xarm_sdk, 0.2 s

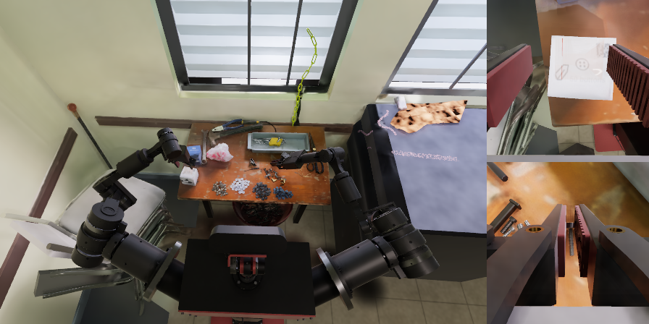R 581 -127 20, 35 54 -77, 83 -55 -1, 7. L 495 322 116, 19 1 -98, -11 -99 -4, 61. Camera -178 -2 1271, 52 3 -85, 3 -100 -1
right.set_servo_cartesian([581.0, -126.9, 19.5, -179.3, -39.9, 55.9])
right.set_gripper_position(70)
left.set_servo_cartesian([495.1, 322.3, 116.3, -177.9, -11.0, -7.0])
left.set_gripper_position(609)

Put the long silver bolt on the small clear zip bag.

right.set_gripper_position(0)
left.set_servo_cartesian([485.9, 366.3, 148.2, -179.0, -9.1, -4.8])
left.set_gripper_position(618)
